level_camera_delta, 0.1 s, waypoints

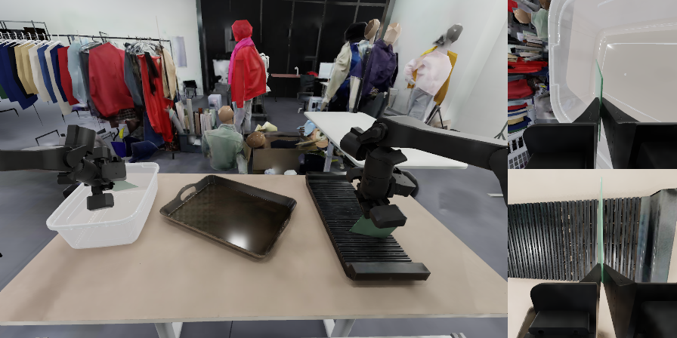R 309 372 446, 17 98 12, 3 12 -99, 1. L -452 390 598, -10 70 71, 25 71 -66, 0. Camera 495, 1 48 88, 100 -3 0

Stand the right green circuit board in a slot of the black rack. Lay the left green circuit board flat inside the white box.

R500501500500501500499 L500500500500499500499
